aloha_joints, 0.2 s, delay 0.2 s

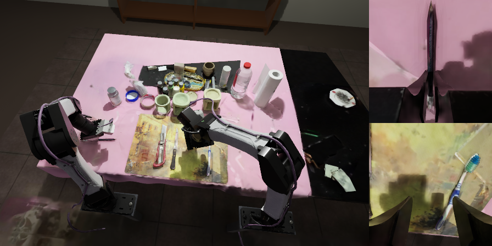R joints 51 111 80 -45 15 31, 267 -26 62, 36 2 -93, 28 -95 9, 60. L joints 32 108 65 -56 17 115, 267 453 16, 4 -33 -94, -99 -14 0, 8. Camera -101 20 845, 52 3 -85, 10 -99 2
[0.553, 1.879, 1.141, -0.977, 0.304, 2.013, 0.09, 0.888, 1.931, 1.402, -0.777, 0.270, 0.546, 0.69]

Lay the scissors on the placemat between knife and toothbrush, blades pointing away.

[0.551, 1.826, 1.210, -1.113, 0.306, 2.011, 0.00, 0.705, 1.727, 1.194, -0.634, 0.072, 0.149, 0.61]
